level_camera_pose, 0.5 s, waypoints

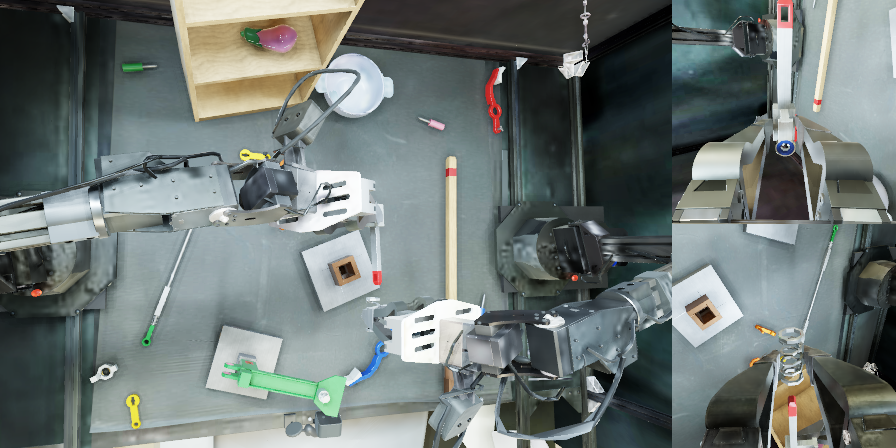R 197 547 -76, -48 88 0, -88 -48 0, 17. L 187 543 49, 86 51 0, -51 86 -6, 18. Camera 850, 25 96 7, 97 -26 0
R549637231452588500412452500017 L547636262586551500449586494018

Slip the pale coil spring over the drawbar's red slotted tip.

R549635231451587500413451501003 L547636262586551500449586494005
